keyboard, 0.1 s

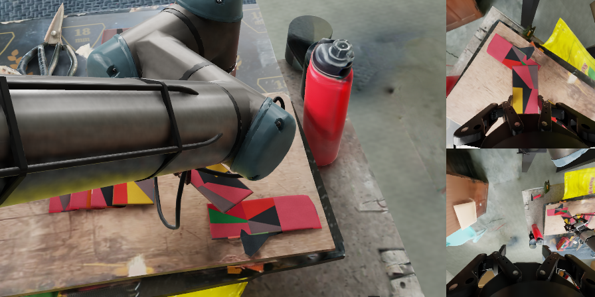R 370 301 377, 0 87 49, -100 -1 1, 87. L -32 664 498, -7 100 -3, -72 -7 -69, 62. Camera 716, 0 78 63, 100 0 0

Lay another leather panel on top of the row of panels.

L> a13 f3 w7 k1 e8 x11
